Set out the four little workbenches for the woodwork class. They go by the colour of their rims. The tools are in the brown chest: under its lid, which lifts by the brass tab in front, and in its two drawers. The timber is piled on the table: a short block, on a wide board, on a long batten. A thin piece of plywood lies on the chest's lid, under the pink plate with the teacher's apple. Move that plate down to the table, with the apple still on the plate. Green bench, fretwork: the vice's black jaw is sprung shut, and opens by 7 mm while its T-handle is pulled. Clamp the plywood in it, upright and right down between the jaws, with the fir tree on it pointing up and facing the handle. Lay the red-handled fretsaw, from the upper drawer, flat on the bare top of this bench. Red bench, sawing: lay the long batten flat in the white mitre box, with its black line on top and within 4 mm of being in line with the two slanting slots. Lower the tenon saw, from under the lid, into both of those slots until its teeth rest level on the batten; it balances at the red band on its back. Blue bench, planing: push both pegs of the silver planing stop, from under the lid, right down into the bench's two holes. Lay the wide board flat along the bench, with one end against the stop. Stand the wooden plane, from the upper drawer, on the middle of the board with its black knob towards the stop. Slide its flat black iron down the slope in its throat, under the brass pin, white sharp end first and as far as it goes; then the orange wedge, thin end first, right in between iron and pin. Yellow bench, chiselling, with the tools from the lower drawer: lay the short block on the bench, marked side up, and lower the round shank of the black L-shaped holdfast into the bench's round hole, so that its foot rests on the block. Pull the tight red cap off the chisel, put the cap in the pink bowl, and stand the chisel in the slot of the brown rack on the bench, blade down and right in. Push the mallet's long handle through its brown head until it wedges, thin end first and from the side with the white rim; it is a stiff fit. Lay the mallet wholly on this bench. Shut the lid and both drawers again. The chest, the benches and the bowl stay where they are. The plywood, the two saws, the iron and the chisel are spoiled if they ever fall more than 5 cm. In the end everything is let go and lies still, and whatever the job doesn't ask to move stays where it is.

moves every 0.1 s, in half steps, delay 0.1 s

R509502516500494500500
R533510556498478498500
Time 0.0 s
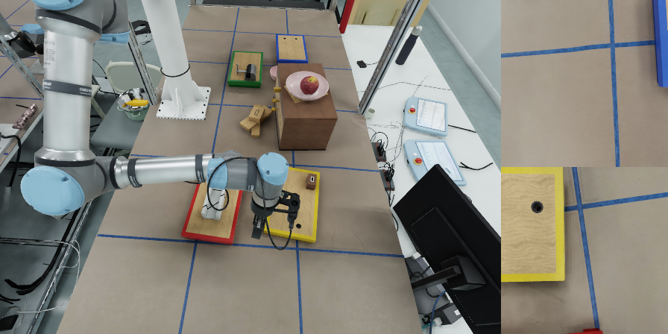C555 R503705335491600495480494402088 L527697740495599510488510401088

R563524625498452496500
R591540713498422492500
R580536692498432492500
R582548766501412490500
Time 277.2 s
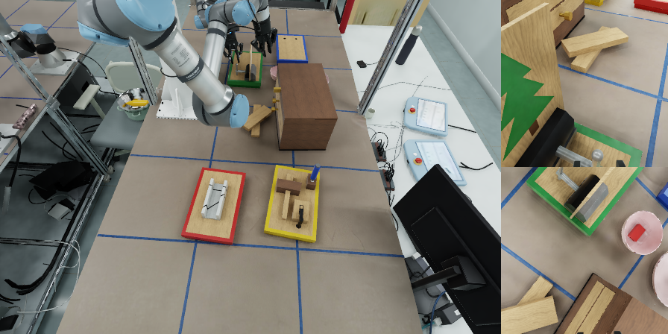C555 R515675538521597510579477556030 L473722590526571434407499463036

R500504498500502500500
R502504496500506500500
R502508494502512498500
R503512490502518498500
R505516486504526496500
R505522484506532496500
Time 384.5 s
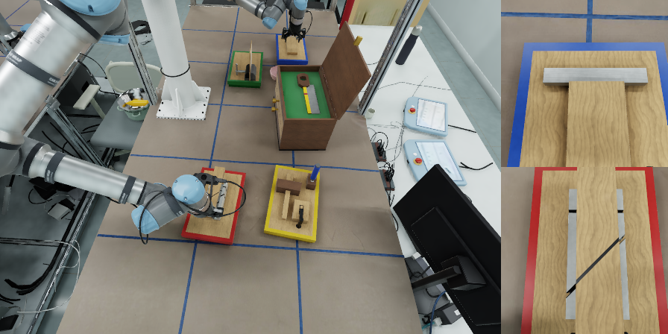C555 R458723351502598521599500486042 L563733668501594534600500497084

R502516502
R502514502
R502512502
R502510500
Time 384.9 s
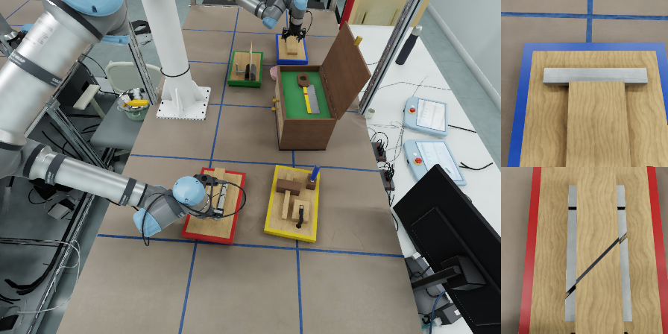C555 R458725351502598521599500486042 L563733668501594534600500497084

R502510500
R502508500
R502508500
R502508502
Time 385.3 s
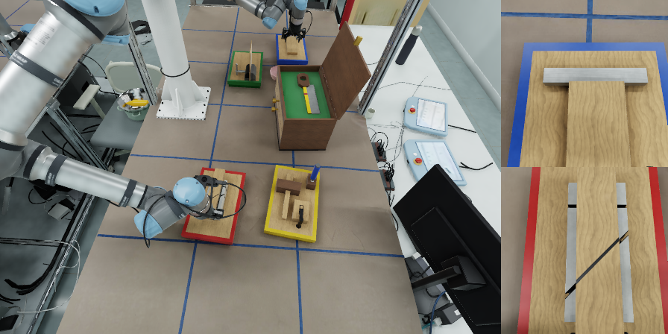C555 R458726351502598521599500486042 L563733668501594534600500497084

R502508502
R502508502
R502508500
R502508500
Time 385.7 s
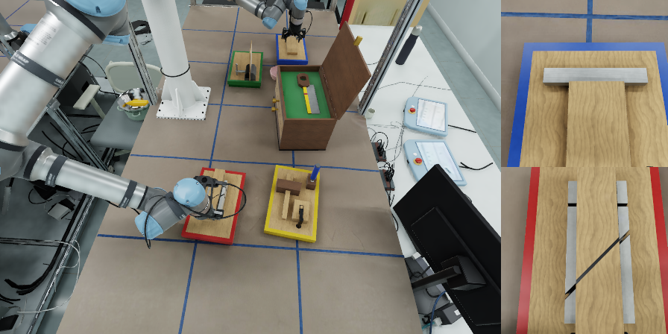C555 R458727351502598521599500486042 L563733668501594534600500497084

R502508500
R502508500
R502508500
R502508500
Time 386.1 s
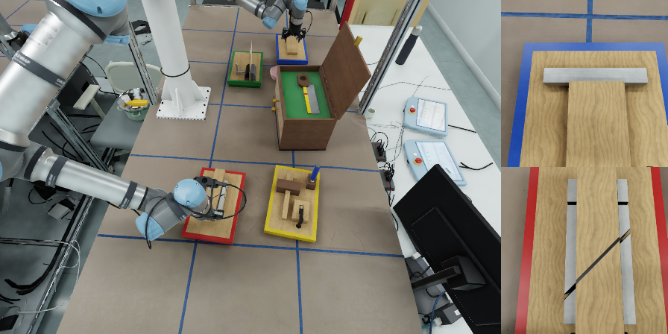C555 R458728351503598521599500486042 L563733668501594534600500497084

R502506500
R502504500
hold
hold
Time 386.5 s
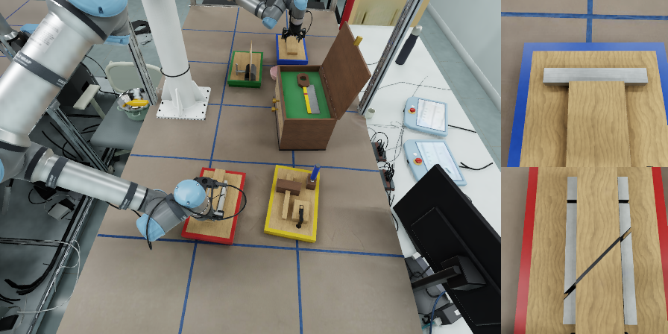C555 R458729351502598521599500486042 L563733668501594534600500497084

hold
R502494502
R502490500496502500490
R502490500
R502492500494500500490
R500498498
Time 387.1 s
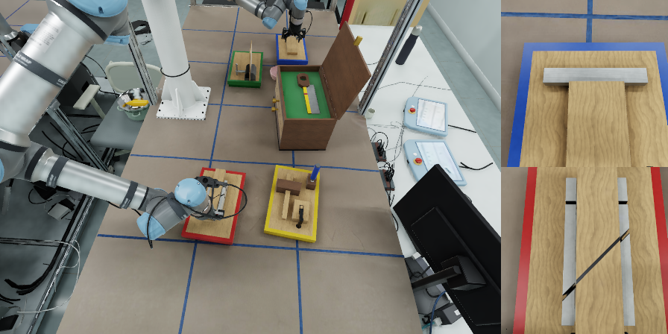C555 R458728351502598520599500486042 L563733668501594534600500497084

hold
R498504500
R498504500
R498504500
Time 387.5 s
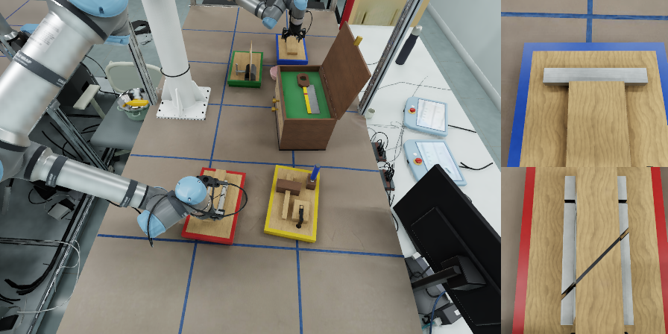C555 R458728351502598518599500486042 L563733668501594534600500497084

hold
hold
hold
hold
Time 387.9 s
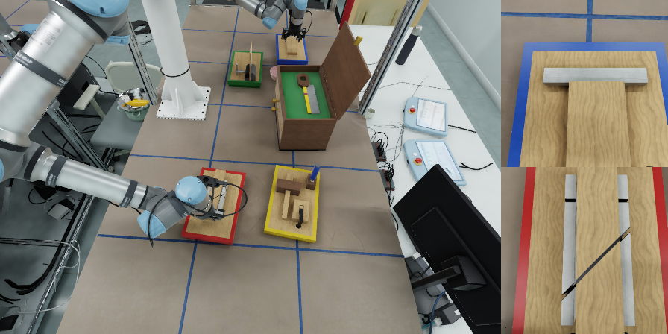C555 R458729351502598518599500486042 L563733668501594534600500497084

hold
R500506500
R500512500
R500516500
R500516500
R500516500
R500516500
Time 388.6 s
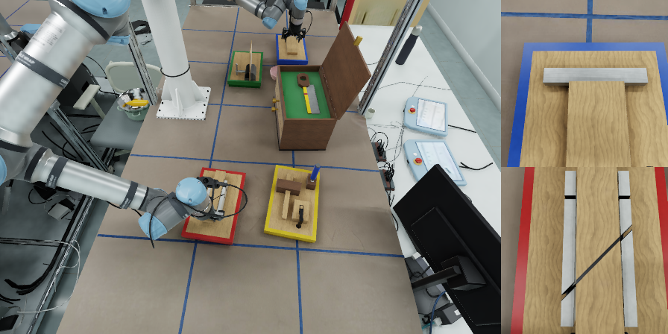C555 R458730351502598518599500486042 L563733668501594534600500497084

R500516500
R500514500
R502514500
R502512500
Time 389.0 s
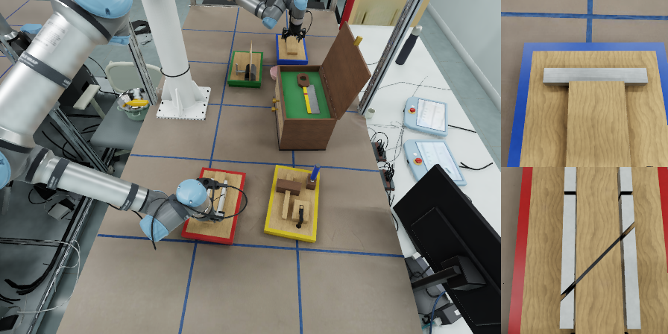C555 R458732351502598518599500486042 L563733668501594534600500497084

R502512500
R500508502
R500508502
R500508502
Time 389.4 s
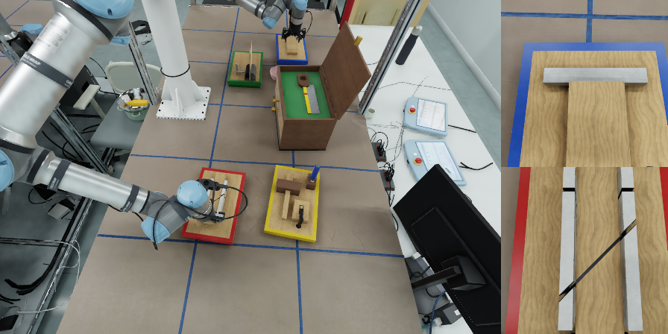C555 R458734351502598518599500486042 L563733668501594534600500497084

R500508500
R502508500
R502508500
R502508500
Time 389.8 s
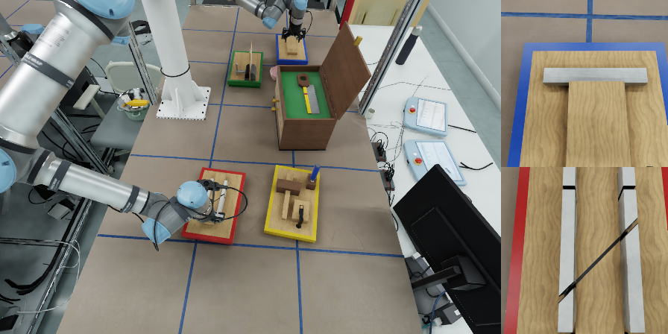C555 R458735351502598518599500486042 L563733668501594534600500497084

R500508500
R500508500
R500508500
R500506502
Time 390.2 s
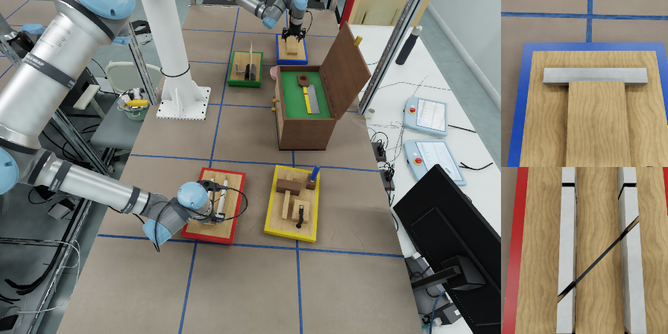C555 R458736351502598518599500486042 L563733668501594534600500497084

R500506502
R502504502
R502504500
hold
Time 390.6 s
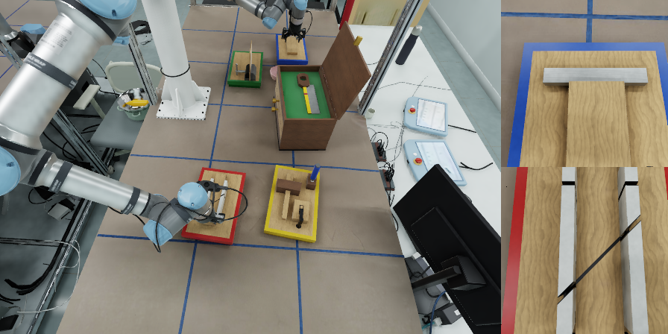C555 R458736351502598518599500486042 L563733668501594534600500497084

hold
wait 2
R500500500500502500516 L500500500500500500460
R500500500500502500516 L500500500500500500460
R500500500500500500516 L500500500500500500460
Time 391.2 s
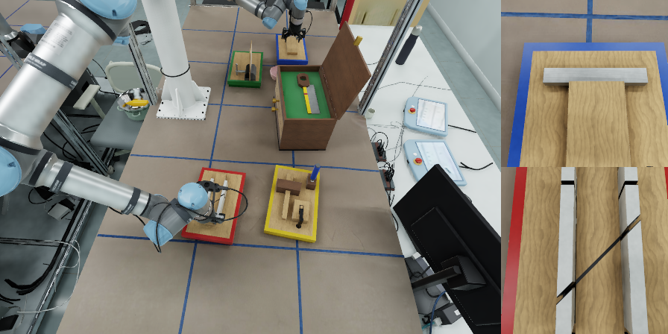C555 R458737351502598518599500486042 L563733668501594534600500497084

R500500500500500500516
R500500500500500500513 L500500500500500500472
L500500500500500500488
hold
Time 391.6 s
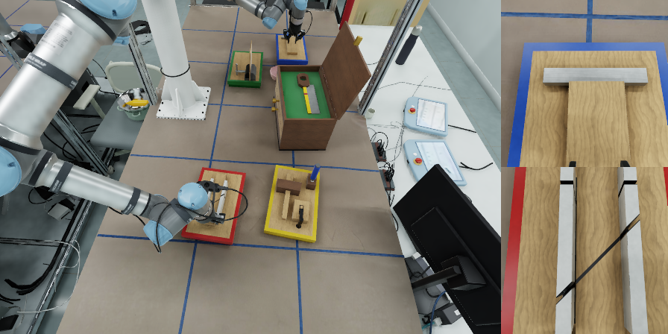C555 R458737351502598518599500486058 L563733668501594534600500497044

hold
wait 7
R500492498
R500486498
R500484498
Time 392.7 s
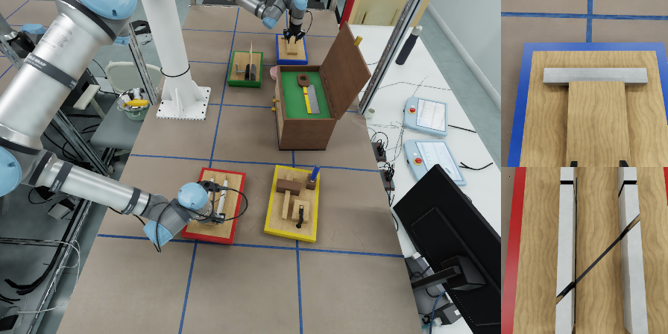C555 R458736351502598518599500486058 L563733668501594534600500497041

R498480496
R498478496
R498478494
R498478494
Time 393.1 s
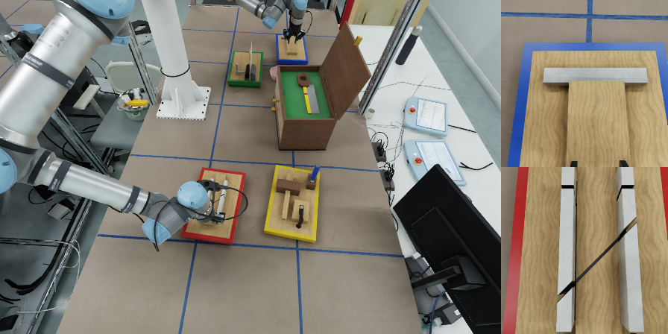C555 R458734351502598518599500486058 L563733668501594534600500497041

R498482496
R500482496
R500484496
R500484496
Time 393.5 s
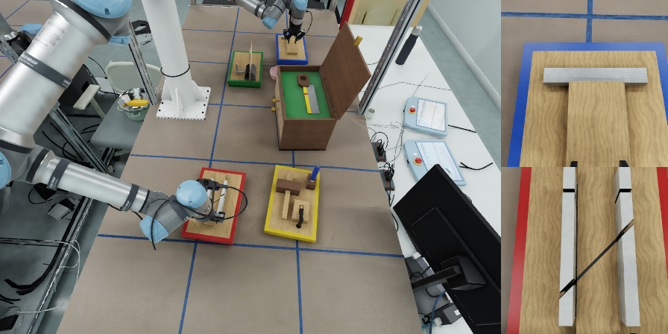C555 R458732350502598518599500486058 L563733668501594534600500497041

R498486496
R498486496
R498488496
R498488498
